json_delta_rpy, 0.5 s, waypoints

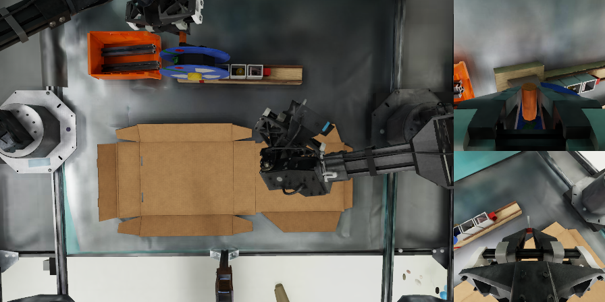R 28 -167 88, 56 -38 -73, -53 -85 4, 14. L 216 91 132, -13 -35 -93, -3 -93 36, 14. Camera -22 5 864, -3 -1 -100, 0 -100 1

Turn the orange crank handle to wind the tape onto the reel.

{"right": {"position": {"x": -5.4, "y": 56.7, "z": 3.5}, "rotation": {"roll": 0.6, "pitch": -1.0, "yaw": 14.2}, "grip": 0.00}, "left": {"position": {"x": -1.8, "y": -48.0, "z": 2.9}, "rotation": {"roll": -1.4, "pitch": -0.7, "yaw": 0.5}, "grip": 0.00}}
